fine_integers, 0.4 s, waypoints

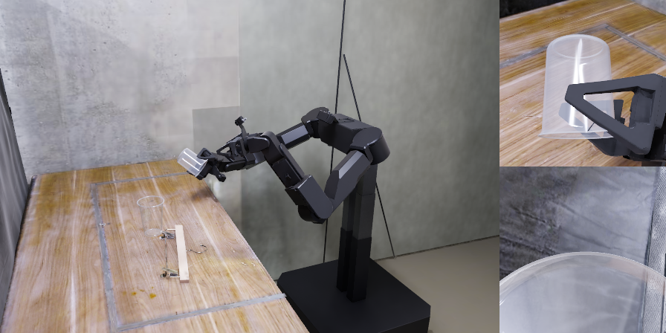R 799 10 182, 72 64 28, -51 21 84, 70. L 698 79 257, 73 -63 -26, -66 -76 0, 99. Base. Camera 1257 1648 790, -36 -87 -34, -92 39 0
79868,980,18159,2371,14343,15043,7035,69770,7945,25717,20610,-7713,15876,9936,0,0,0

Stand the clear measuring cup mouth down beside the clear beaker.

80165,732,17722,-3054,13096,8519,2946,69823,7963,25907,20508,-7725,15974,9936,-9,1,-6
